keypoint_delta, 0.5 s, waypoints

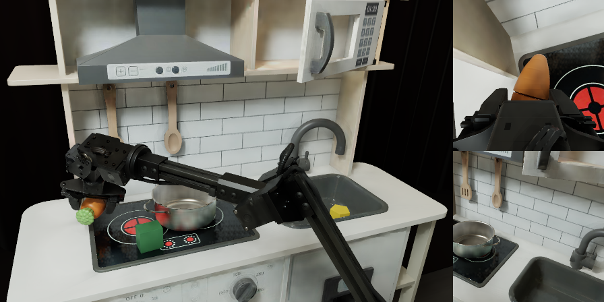R -218 340 572, -24 84 49, 97 19 16, 42. Camera 391, 1 38 92, 100 -3 0

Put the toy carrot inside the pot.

R618457514548484549513481521
